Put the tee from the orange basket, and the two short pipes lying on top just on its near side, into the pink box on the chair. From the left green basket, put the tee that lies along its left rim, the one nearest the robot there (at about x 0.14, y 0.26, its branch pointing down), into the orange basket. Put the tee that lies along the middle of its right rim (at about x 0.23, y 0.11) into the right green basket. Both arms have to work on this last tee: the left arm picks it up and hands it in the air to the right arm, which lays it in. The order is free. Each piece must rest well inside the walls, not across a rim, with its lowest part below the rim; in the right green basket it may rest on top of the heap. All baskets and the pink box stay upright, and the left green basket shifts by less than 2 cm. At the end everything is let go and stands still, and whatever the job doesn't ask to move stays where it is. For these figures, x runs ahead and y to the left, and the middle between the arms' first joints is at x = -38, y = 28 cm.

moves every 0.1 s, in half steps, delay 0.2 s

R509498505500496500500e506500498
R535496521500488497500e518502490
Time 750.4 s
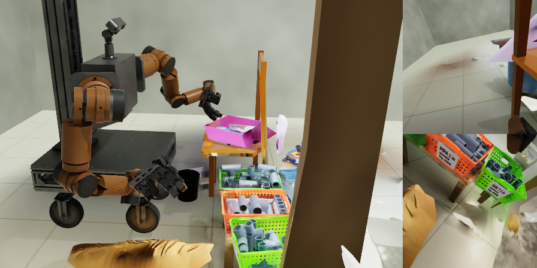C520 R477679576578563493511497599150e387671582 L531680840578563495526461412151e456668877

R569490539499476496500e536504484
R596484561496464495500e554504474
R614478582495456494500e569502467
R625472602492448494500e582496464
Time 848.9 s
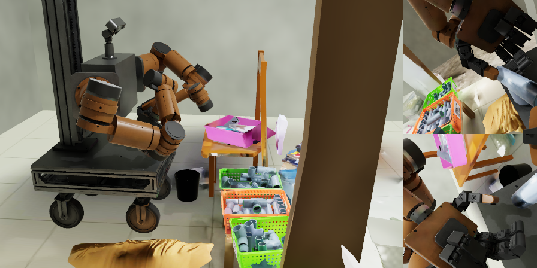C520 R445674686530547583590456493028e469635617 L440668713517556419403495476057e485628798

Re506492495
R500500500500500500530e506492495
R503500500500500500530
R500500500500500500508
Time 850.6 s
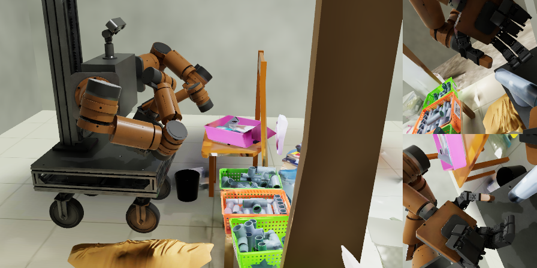C520 R442668678530549582590457493057e471633613 L440668713517556419403495476057e485628798

hold
hold
L502506490
L503512479
L502512477
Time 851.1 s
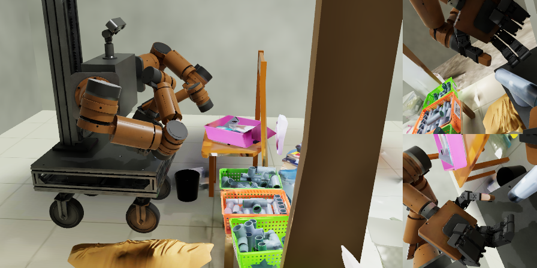C520 R442668678530549582590457493057e472632612 L440669712517556419403495476057e484628797

L502510477499498498500
L502512477
L502512477
L502512477e477496475
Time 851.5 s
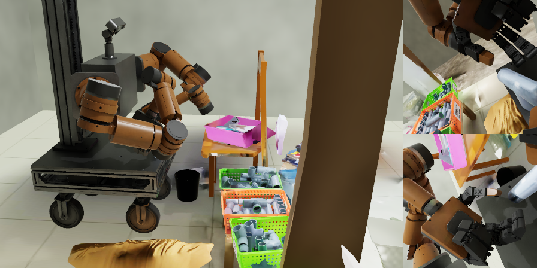C520 R442668678530549582590457493057e472632612 L441672706518555419403495476057e481627793

L502514477e475498476
L502512477
L503506487
L503508487
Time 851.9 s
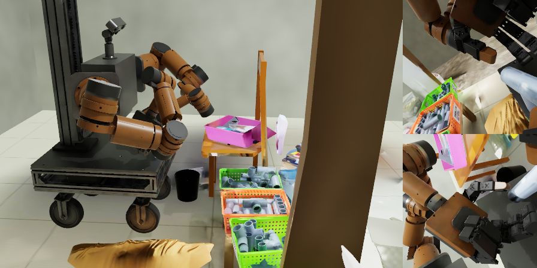C520 R442668678530549582590457493057e472632612 L442675701518555419403495476057e477625788

L503512479
L501508486
Le495506497
Le498512501
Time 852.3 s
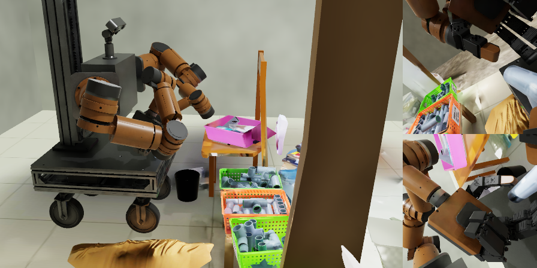C520 R442668678530549582590457493057e472632612 L442676698518555419403495476057e475622785

L499498498500498500470
L500500500500498500470
L500500500500500500495
hold
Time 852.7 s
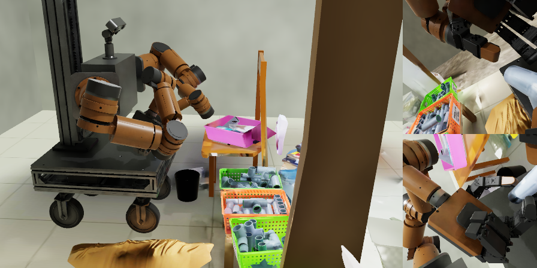C520 R442668678530549582590457493057e472632612 L442676698518555419403495475026e474622784

hold
hold
hold
R499498506504498502500 L501490504503500503500
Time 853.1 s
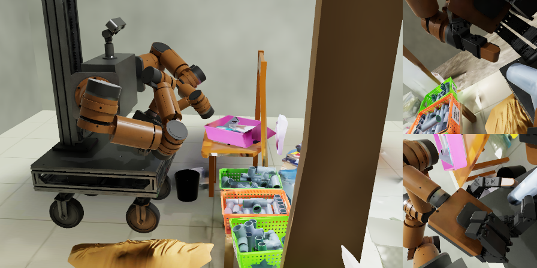C520 R442668678530549582590457493057e471633612 L442676698518556419403496475028e474622785

R499498511510496502500 L500478510504498505500
R499500511508498501500 L499476508505498503500
R499498514508498504500 L499480514508498506500
R498498517511496504500 L498480517509496508500
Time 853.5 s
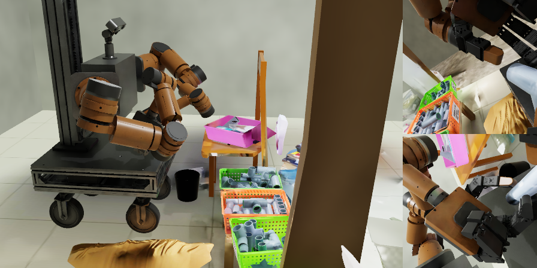C520 R442668680528545585590458493057e471634611 L442673700518559421404494474028e475622785

R500498516510496502500 L500482518509496508500
R500498516511496504500 L498482520510496510500
R500500510507498502500 L499490511507498505500
R499500508505498503500 L500492513508498506500
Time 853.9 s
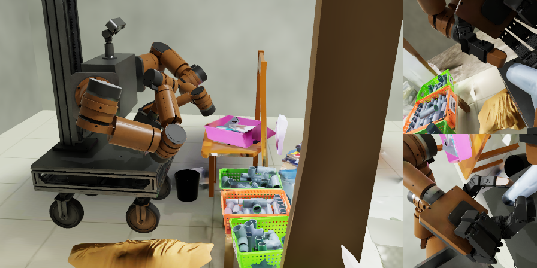C520 R442667683523538590592461493057e470636610 L442669704516566427405490470028e476622786

R498498517511496504500 L499488521513496510500
R498498517511496504500 L498488520510496510500e498514504
R499498514510496502500 L498488517509496508500e498516504
R500500513507498502500 L500490516509496508500
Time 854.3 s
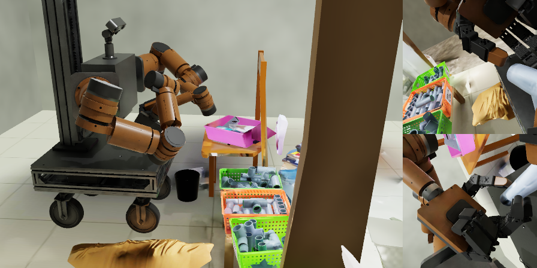C520 R441667686520532593593464493057e469638609 L441667708513572432406487467028e476622786

R499500511507498502500 L499492514508498506500
R500498510507498502500 L499492514508498506500
R499500508505498503500 L500492513507498505500
R499500508505498503500 L499492511507498505500
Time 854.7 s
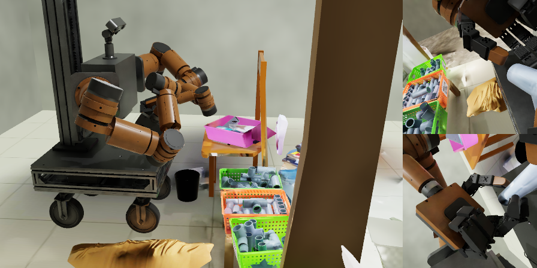C520 R441666689517527595594466492057e468640608 L441665712511578438408484464028e476624786

R501500507504498502500e502498493 L498494510505498506500
R501500507504498502500e502498493 L499496508504498505500
R499500506504498502500 L501496507505498503500
R499500506 L501494507
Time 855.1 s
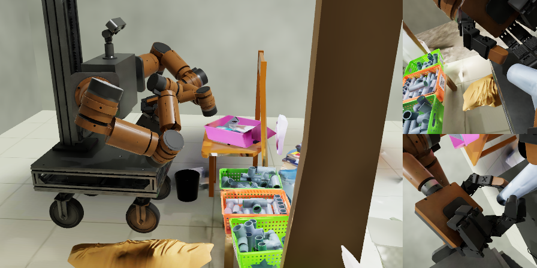C520 R441666691515523596594468493057e468641608 L441663714509581441409482462028e476625787

R501500504503500500500 L501494507503498503500
R500498503 L499498506
R500500503503500500500 L498498504503498503500
R498500504 L499498506
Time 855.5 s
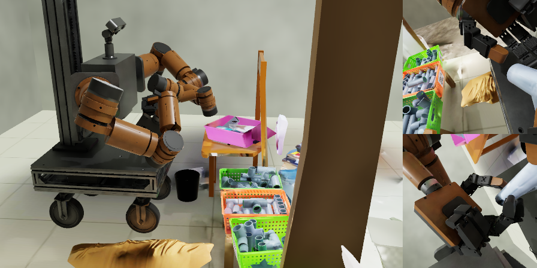C520 R441666692515522597595468493057e467641607 L441662715508582443410481460028e477626788

R500500503503498500500 L499498506503500500500
R500500503 L500498503504500502500e507490502
R500500503 L500496503e508492504
R500500503501500502500 L501498504501500502500
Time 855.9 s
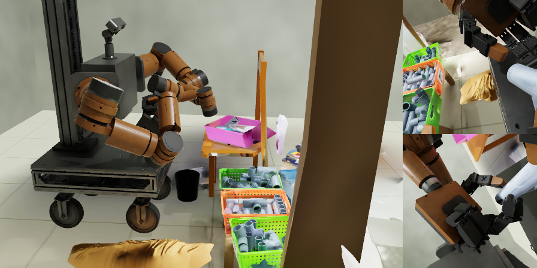C520 R441666692514519597595468493057e467642607 L441662716506584446411480459028e477626788

R500500503 L500498503503498503500
R500500503503500500500 L501498504
R500498503 L501498504
R500500503501498502500 L498498504503500500500
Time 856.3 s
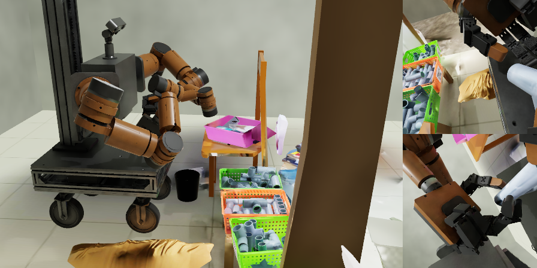C520 R441666693513518597595469493057e467642607 L441661717506585447411480458028e478626789

R501500504 L498498504504500502500
R500500503503500500500 L500498503
R500500503 L500498503501498502500
L500498503
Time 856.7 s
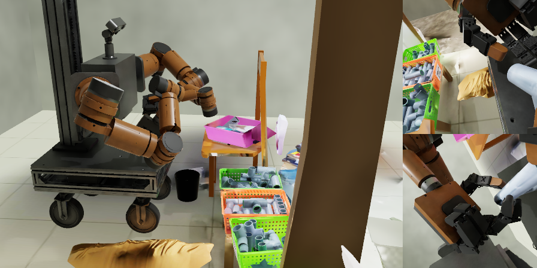C520 R441666694512517598595470493057e467643607 L441661718505586448412480458028e478626789

hold
hold
hold
hold
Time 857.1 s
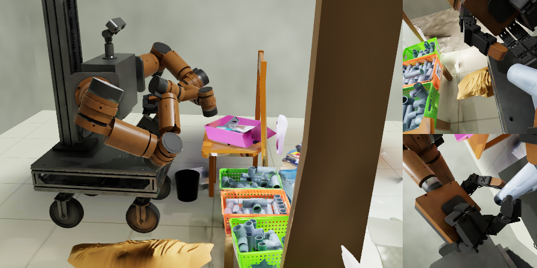C520 R441666694513516598595470493057e466643607 L441661718505586449412480457028e478627790

R502498512
R503498523
R504498527
R503498526500498500500
R503500526
R505502525
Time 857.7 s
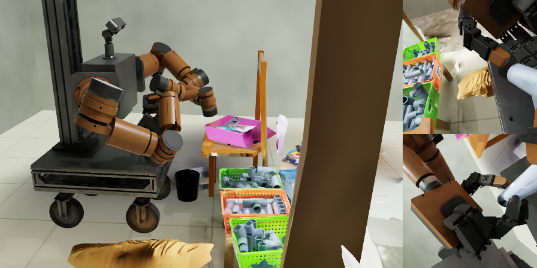C520 R442665699512516598595470493057e467641611 L441661718505586449412480457028e478627790

R503502523
R502502522
R501500517
R501500507
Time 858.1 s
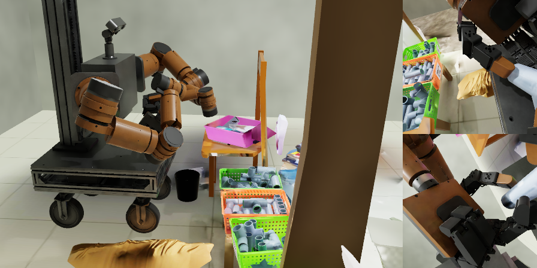C520 R443666705512516598595470494057e467640615 L441661718505586449412480457028e478627790

hold
R500500500499498498468
R500500500499498498468
R500500500500500500494
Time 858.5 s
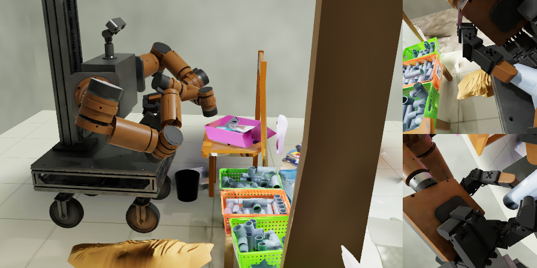C520 R443666706511517598595469494033e467639616 L441661718505586449412480457028e478627790

hold
hold
hold
hold
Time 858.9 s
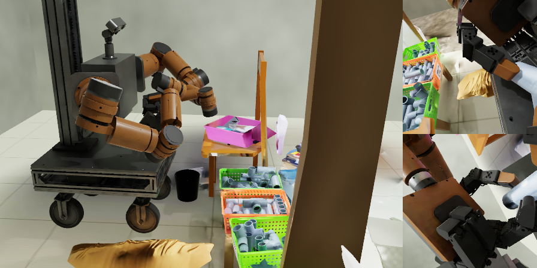C520 R443666706511516598595469494026e467639616 L441661718505586449412480457028e478627790

L500500500501500502532
L500500500501500502532
L500500500500500500510
hold
hold
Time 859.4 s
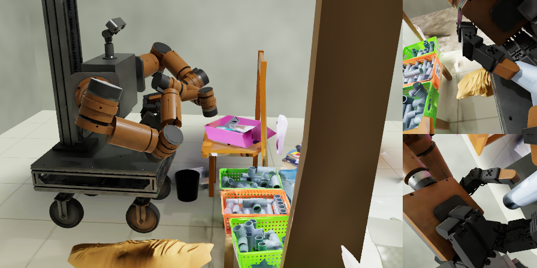C520 R443666706511517598595469494026e467639616 L441660718505586449412479457059e478627789

hold
R500502497 L500494503
R502502496 L501488507
R502502496 L501488507
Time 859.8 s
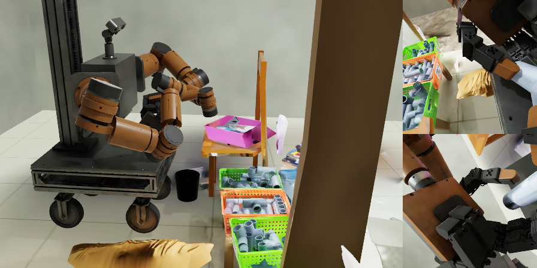C520 R443666706511517598595469494026e467639616 L441660719505586449412479457059e478627790

R501502494 L499490506
R501502494 L499490506e513494510
R502502496 L499490506e513494510
L502496506
